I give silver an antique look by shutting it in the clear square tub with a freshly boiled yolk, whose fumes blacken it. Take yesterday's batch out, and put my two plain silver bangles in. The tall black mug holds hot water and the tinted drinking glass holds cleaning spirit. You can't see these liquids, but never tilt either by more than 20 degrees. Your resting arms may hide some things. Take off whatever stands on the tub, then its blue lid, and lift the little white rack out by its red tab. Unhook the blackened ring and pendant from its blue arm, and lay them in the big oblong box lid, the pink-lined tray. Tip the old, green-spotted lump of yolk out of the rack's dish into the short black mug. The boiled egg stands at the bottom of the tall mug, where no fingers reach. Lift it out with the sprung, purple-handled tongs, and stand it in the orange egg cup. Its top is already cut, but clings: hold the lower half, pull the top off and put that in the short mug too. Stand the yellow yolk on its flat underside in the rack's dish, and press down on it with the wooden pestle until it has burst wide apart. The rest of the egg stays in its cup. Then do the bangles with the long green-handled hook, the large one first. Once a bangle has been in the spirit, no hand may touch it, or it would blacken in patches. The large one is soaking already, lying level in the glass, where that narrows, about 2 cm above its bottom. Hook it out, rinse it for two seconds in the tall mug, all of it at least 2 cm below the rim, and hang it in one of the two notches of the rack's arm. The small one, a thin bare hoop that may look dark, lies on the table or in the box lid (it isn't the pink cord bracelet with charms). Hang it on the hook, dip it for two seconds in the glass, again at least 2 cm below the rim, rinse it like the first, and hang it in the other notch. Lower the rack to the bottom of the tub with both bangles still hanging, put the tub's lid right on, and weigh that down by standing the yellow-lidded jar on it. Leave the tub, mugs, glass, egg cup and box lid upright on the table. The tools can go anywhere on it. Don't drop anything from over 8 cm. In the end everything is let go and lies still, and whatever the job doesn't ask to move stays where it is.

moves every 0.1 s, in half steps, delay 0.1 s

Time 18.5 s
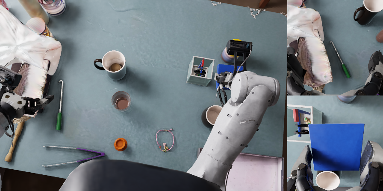C576 R573734319503590544600498497091e535696226 L419703307532562572591499459121e406692184

R533548491498490500490
R519564504500486500490
R517574504498484500490
R510548501498490500490
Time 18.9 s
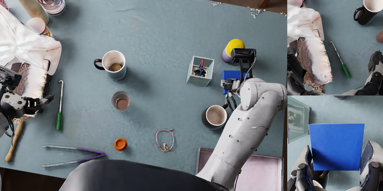C576 R578745319499590545600498506091e540698224 L419703307532562572591499459121e406692184

R508540501498494500490
R507540505500494500490
R506542501498494500490e525504493
R504534502500494500490
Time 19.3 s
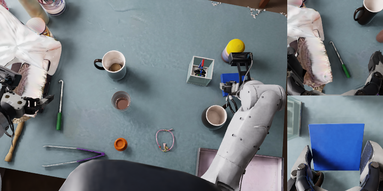C576 R579752320497590544599498510091e544699223 L419703307532562572591499459121e406692184

R504528502
R500522500
R500518500
R500516498
